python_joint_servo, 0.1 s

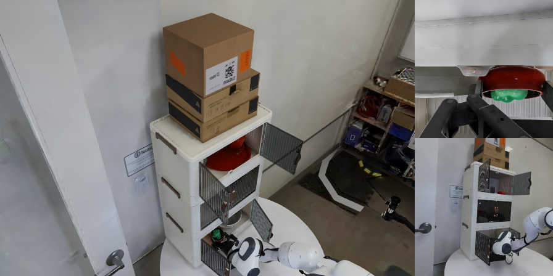R joints -6 98 15 -32 -147 156 138, 884 -19 74, 90 -27 -35, 29 96 0, 72. Camera 205 764 1664, 54 -55 -64, -71 -70 0
arm.servo_j([-0.109, 1.705, 0.266, -0.560, -2.568, 2.715, 2.416])
arm.gripper.move(0.072)

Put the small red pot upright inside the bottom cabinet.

arm.servo_j([-0.118, 1.700, 0.282, -0.555, -2.605, 2.711, 2.429])
arm.gripper.move(0.032)
